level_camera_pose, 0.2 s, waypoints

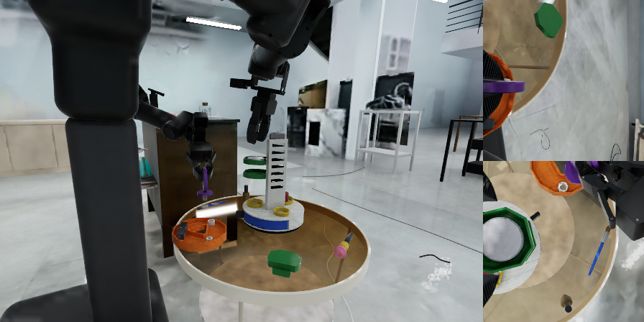R 48 106 801, -19 98 8, 44 1 90, 70. L -115 209 746, 22 50 -84, -97 -1 -26, 10. Camera 377, 0 21 98, 100 -1 0
R512527450481598508544501590070 L471552436522550416403499474010

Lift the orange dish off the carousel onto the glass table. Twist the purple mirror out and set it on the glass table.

L471557430515552416402499482000
